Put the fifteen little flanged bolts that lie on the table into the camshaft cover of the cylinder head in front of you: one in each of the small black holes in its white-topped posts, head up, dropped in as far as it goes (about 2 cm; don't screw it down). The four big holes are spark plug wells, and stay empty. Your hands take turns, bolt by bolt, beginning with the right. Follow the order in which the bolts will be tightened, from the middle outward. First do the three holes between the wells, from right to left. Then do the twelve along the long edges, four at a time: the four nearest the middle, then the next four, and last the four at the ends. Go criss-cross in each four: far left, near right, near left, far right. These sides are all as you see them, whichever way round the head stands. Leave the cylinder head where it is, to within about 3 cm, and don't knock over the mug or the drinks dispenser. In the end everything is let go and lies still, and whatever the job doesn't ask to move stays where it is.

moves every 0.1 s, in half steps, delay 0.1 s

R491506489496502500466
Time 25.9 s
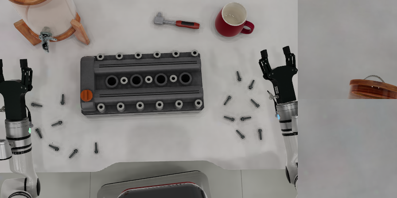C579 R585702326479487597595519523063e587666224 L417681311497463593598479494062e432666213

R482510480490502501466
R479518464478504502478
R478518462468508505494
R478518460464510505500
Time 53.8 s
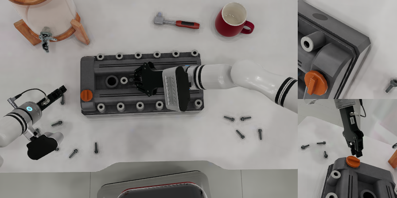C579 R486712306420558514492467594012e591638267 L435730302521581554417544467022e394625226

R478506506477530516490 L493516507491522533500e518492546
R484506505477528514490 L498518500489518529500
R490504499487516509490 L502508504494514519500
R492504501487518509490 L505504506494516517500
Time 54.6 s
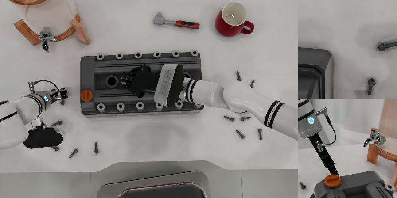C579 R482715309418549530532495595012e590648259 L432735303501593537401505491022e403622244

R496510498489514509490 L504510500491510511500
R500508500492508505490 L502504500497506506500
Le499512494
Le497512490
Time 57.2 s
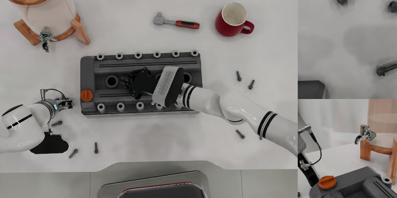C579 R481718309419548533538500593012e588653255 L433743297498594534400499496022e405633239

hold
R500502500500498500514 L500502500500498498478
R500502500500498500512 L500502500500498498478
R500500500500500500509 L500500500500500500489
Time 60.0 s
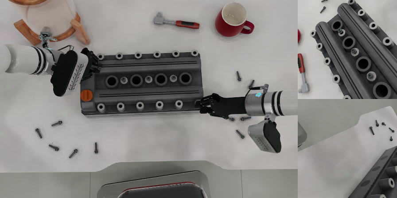C579 R538717287428569507438431539022e619633241 L469704315550584522465543417011e408623249

R558518481525476486500 L553494525490476477490
R558520481525476484500 L553500525490476479490
R558522479525478484500 L553502527490476479490
R554524481525476484500 L553506525492476477490
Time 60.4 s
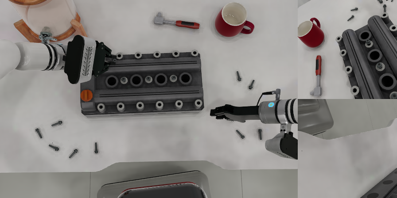C579 R549721283434575508426434513022e622631236 L479704320558577526487540409011e412628250

R554526481524478482500 L551510525492476477490
R547524486524478482500 L546516520490476477490
R543524486522476480500 L540518520490476477490
R535524489522476480500 L532520515488476477490
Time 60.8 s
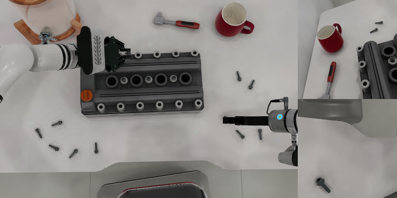C579 R559727279443582511418444489022e624629231 L488706325565569532509535407011e416634250

R529522491524476480500 L525522512488474477490
R523520492522476478500 L519522510490474479490
R520518494522476476500 L515522509490476479490
R514514499522476476500 L509518507490474477490
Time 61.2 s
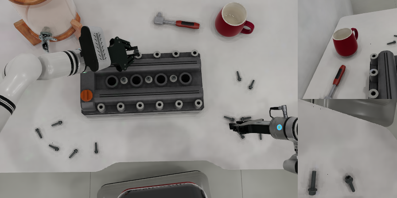C579 R564732277455588516414462467022e625626230 L492710328569561539530525408011e419642247

R510512501522474478500 L505518506490474477490
R504504502513482487500 L502512502493486487490
R502504502511484485500 L502510502493486487490
R506510501516478478500 L502508504492478481490
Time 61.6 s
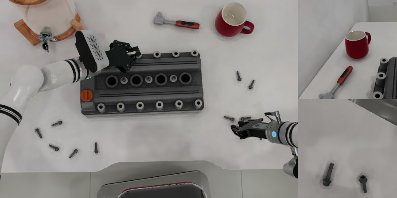C579 R566734278465591520415478453022e625626231 L493712329570555545544516412011e421648243

R500510498518474476500 L500514500490476479490
R500510496514478477500 L500512500490478479490
R498510498510482481500 L500510502492482483490
R496510498507488487500 L498512500493486489490
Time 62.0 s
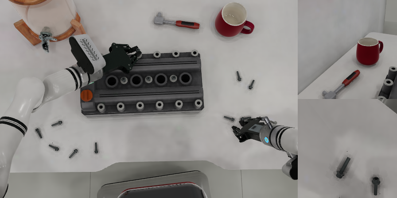C579 R567736278476594525422497437022e624630230 L493715329570549552559503419011e423652239

R496506498503494494500 L500506500497494494490
R498502498
hold
hold
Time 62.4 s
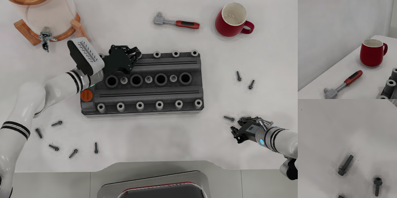C579 R566737278478594526424500435022e623632229 L493715329570547554561501421011e424654237

hold
R509506491 L500502500
R514510483 L500504498
R518512478 L500504498
R520512482
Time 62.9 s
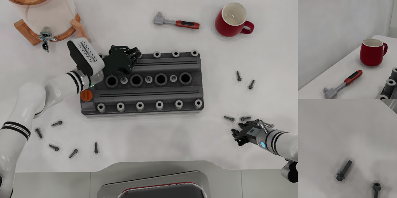C579 R568738275478594526424500435022e623632227 L493716329570547554561501421011e424654237

R517514486 L500504500
R515514489
R507508493
R505506493 L498502500
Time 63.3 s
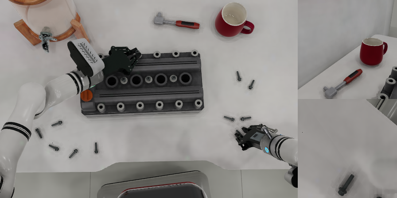C579 R571740272478594526424500435022e624632224 L493717329570547554561501421011e425654237

R504510496 L498506498
R505512493 L500508500
R504510496 L502508500
R502510498 L500510500
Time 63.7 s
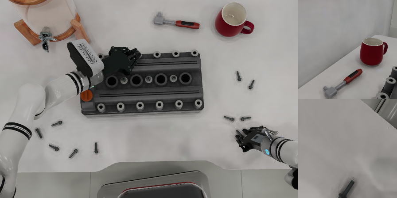C579 R571742271478594526424500435022e624633224 L493717329570547554561500421011e425655237

R502510500 L500510502
R500506500 L500508502
hold
hold
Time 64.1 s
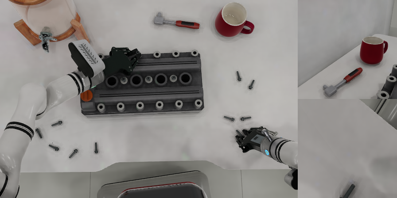C579 R571743271478594526424500435022e623633223 L493719329570547554561500421011e427655238

hold
hold
R500502500500500502478 L500500500500500500514
R500502500500500502478 L500500500500500500512
R502500498500502500489 L500500500500500500509
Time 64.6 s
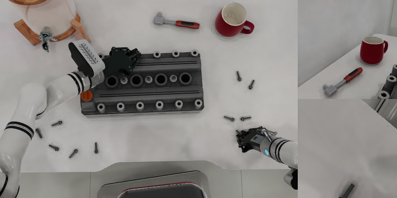C579 R571743271477594526424500435012e623633223 L493719329570547554561500421021e426655238

R502500500500502500489
R498486500496504502489 L497486494500502502500
R494470501494506505490 L495472490501506506500
R488460505489516507490 L484470481503514514500
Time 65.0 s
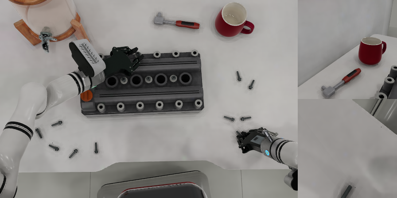C579 R571741271477594525422497438012e624631225 L494716328571548552559500419022e423653238

R484458503483524512490 L477474472504518520500
R475460508483526514490 L475480466504522522500
R475464510481526514490 L475484464506526522500
R469466509479526516490 L474490460504526522500
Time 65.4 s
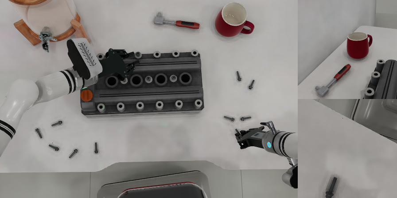C579 R566733271471594516413481455012e625627230 L489712321570557543546510412022e415646238

R469468513481528514490 L476494458502526522500
R467470513481530514490 L476496458502528520500
R465472511479528514490 L476498458502528520500
R465474511479528514490 L478502456502528520500
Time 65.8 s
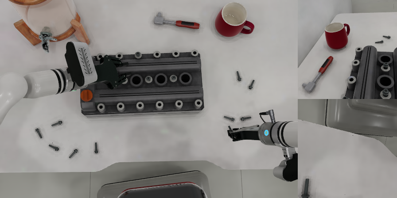C579 R559727272464593508408466478012e624625235 L485711312568566530526517405022e410639240

R463476513481530516490e493510513 L478502456504528520500
R459478512481530516490e491516509 L476504458504528518500
R459480510479528516490 L478506458504528518500
R457480512479528516490 L478508458502526518500
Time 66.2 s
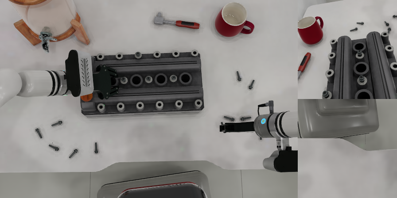C579 R551722274455589504411455503012e623626238 L480712304564574519504521402022e407634242

R457480514479530516490 L478508456504528518500
R455480514479528516490 L478508458504528518500
R457482514479528516490 L478510456504528518500
R457484514479528516490 L478510458506530518500
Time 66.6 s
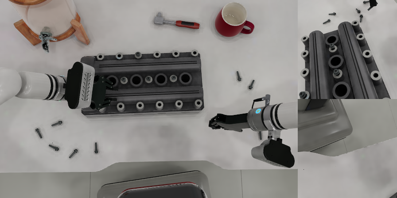C579 R543719277446584501420448529012e621629240 L476714295557582509482523404022e406630243

R457486514479528516490 L478512458506530518500
R455486514479530516490 L478514460506528518500
R455486514479530516490 L478514458506528518500
R455486516481528516490 L478516458507528515500
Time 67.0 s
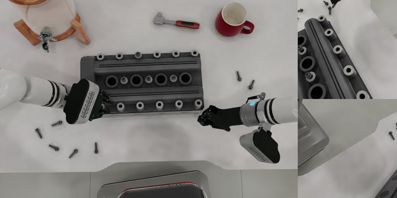C579 R534716279437578500434447553012e619633241 L472717286547588501460523411022e405627243

R455486518481528516490 L478516460507528515500
R455488518479530516490 L478518460507528515500e494480503
R457490518479530516490 L480520462509528515500
R457490516481528516490 L481520466511528515500
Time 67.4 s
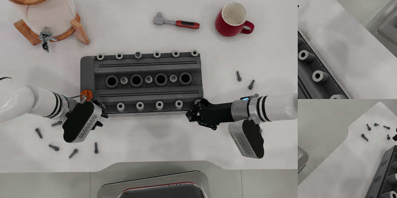C579 R526714282430571503453450573012e616637241 L468721278537593498440522423022e404624243

R457492516481530516490 L481522466511528515500
R457494516479530516490 L481524466511526515500
R457496516479530516490 L483524467511526515500
R461498516479530516490 L487524473511528515500
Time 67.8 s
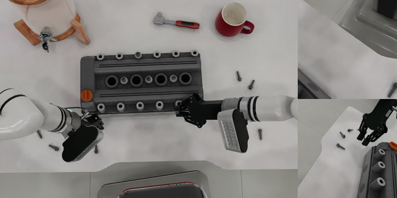C579 R517712286423564509476458588012e614642240 L463727271526596499424520438022e403623244

R465500513479528516490 L490522477511528515500
R471504513479530516490 L496520482511526515500
R473504513479530516490 L497520484511526515500
R479506510479530516490 L499518486513528515500
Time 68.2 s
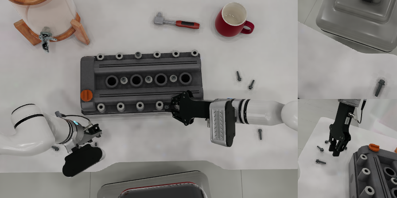C579 R511713288419557516499471596012e611646237 L461731268515599504412515455022e405624245

R483506510479530516490 L499516488511528515500
R492504505487518509490 L503510492507518509500
R495504507487518509490 L504508496507516509500e512530497
R493506511483526514490 L499512494509522513500e516538495
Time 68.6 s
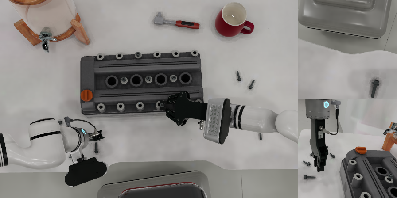C579 R509713290418552523516483597012e609651232 L460733268507599510405510470022e409628247

R493510507479530516490 L503514488509524515500
R494510505479528516490 L503512490509524515500
R498510504485522511490 L506510495507520511500
R500510504489516507490 L504508498505514508500e511532489
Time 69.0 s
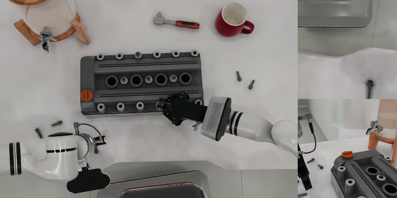C579 R507715290418548532535497594012e607654227 L460736266499599516401501486022e412633247

R500506504494508505490 L502506496502506504500e503526484
L501504492
L501502494
L500500496
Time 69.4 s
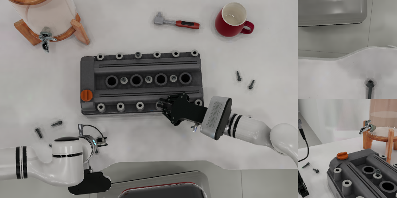C579 R507716291418547533538500593012e606655225 L460737266497598518401499489022e413636246

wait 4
R502500500 L499506490
R502502500502500498490 L500510482
R502504498 L502512480
R500504498 L504512482e497530470
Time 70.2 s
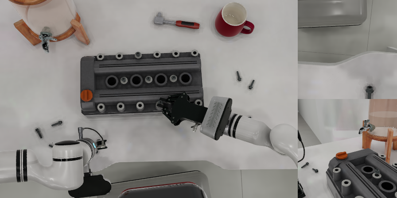C579 R508716291418547533538500593012e606655225 L460738264497598517401500488022e413638244

L503514484e497534466
R500504500 L504514482
L503508492
R502504500 L499508494
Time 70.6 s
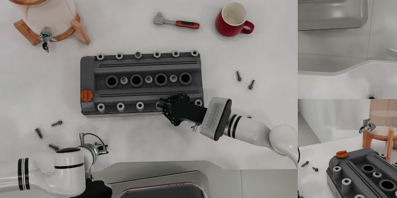C579 R508717291419547534538500593012e606655225 L461740261498598517401500489022e413643240

R504506498 L499510494e498520478
R502508498 L501512494500498498500e500522474
R498508500 L501512494
R498508500 L500512498
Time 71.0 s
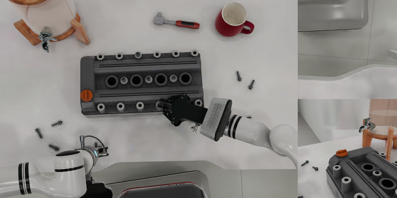C579 R508718291418547534538500592012e605656224 L461742259498599517401500488022e412645237

R498510500 L502510500
R500508500 L500506500
Le503510490
Le503510490
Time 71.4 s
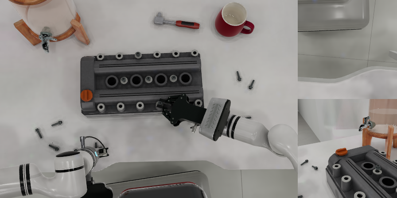C579 R508719291418547534538500592012e604657224 L461743259498599517401501488022e412646236

hold
hold
hold
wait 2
R500500500500500500514 L500500502500500500478
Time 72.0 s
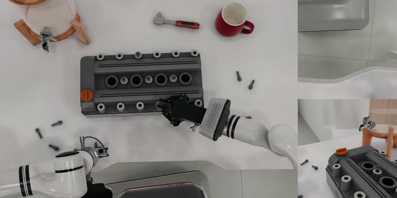C579 R508719291419547534538500592012e604657224 L461743259498599517401500488022e412647235

R500500500500500500512 L500500502500500500478
R500500500500500500509 L502500500500500500489
L502500500500500500489
R502486502502496498500 L502484500498496498489
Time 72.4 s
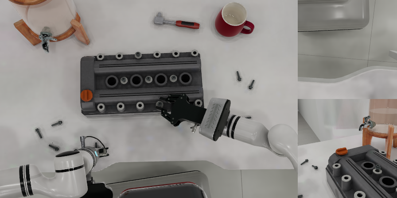C579 R508719291419547534538500592022e605656225 L461743259498599517401501488011e412647235

R507472505504492496500 L502470502497492494490e487494491
R526464516511484487500 L509462505495484486490e477486486
R542468524516478480500 L508464503490478481490
R553476529520472478500 L513462507490474477490
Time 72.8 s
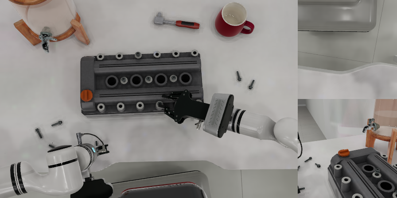C579 R512713293419552528528492596022e609650231 L463737261506599513403509477011e409645233

R555484531518472478500 L515464509490472475490
R557494531516472478500 L517466510489472473490
R557498533518472476500 L517468512488472475490
R555502533518474476500 L518470516488472475490
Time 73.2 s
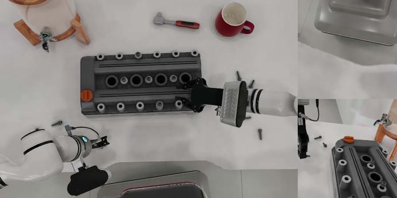C579 R523712299423561519505476597022e613643240 L467729263522597509413524457011e404641230

R555502533518472478500 L522470518490472475490
R555506531516472478500 L522472518490470475490
R555506533516474478500 L524474518488472475490
R553508533518472478500 L524476520488472475490
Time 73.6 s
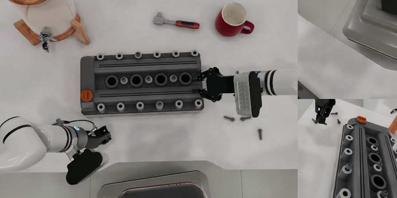C579 R534713304430571512480465592022e612637248 L473723267538592507428534439011e401639227

R555510533518474478500 L526478522490472475490
R553512531516474478500 L526480522489472473490
R553514531516474478500 L528480521487472473490
R551516531516474478500 L528480521487470473490
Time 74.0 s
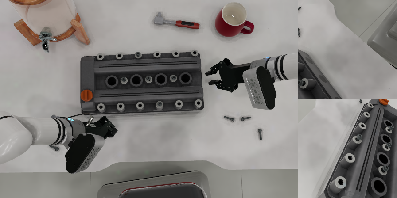C579 R545716311440580509457459580022e610633255 L477718272553584510449540424011e401641223

R551518531518472478500 L530480523489470473490
R549522532518472478500 L530484523487472473490
R547524528516474478500 L530484523487472473490
R545526526516474478500 L530486525489472473490
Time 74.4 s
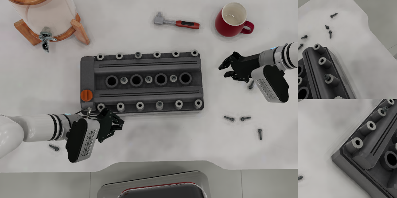C579 R556721317452587509435458563022e606631260 L483715278565574515474541413011e403645219

R545528526516474478500 L530488525487470473490
R538528523516474478500 L530490525487470473490
R530526521518474478500 L532490525489472473490
R522524518518472480500 L528494523489472473490
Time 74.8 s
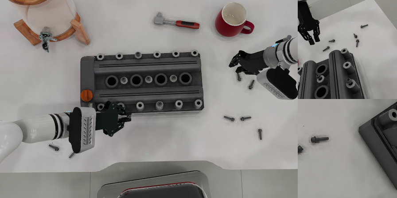C579 R565726321465593512418464544022e603631263 L489713283574563524500536407011e407651215

R519524514518472480500 L528494525487472473490
R513522511518472478500 L524498522487472473490
R511520509518472478500 L520500520489470473490
R509518507518472478500 L515506515487470473490
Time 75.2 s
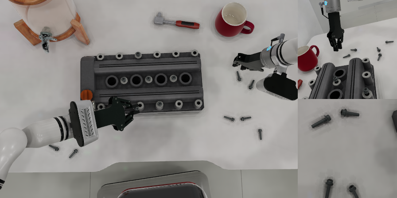C579 R568731324477596518406473521022e603631263 L494712288579551535524527407011e413657210

R509516505516472480500 L513506513487472473490
R502508502509482489500 L507502509493482485490
R502508504511484487500 L505504508492482483490
R505510506516476482500 L505504510492476477490
